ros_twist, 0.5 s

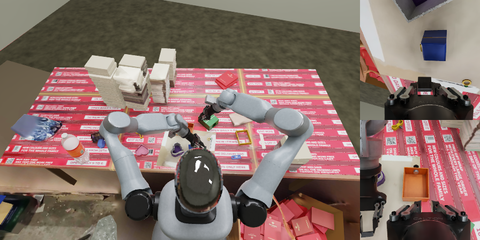R 563 -50 160, 20 43 -88, 98 -17 13, 21. L 410 -81 46, -19 -66 -72, 98 -8 -18, 28. Camera -154 36 1192, 56 3 -83, 3 -100 -2

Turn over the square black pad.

right_twist: {linear: {x: 0.000, y: 0.000, z: 0.000}, angular: {x: 0.00, y: 0.00, z: 0.00}}
right_gripper: {position: 0.021}
left_twist: {linear: {x: -0.013, y: -0.013, z: -0.020}, angular: {x: -0.14, y: -0.31, z: -0.38}}
left_gripper: {position: 0.000}
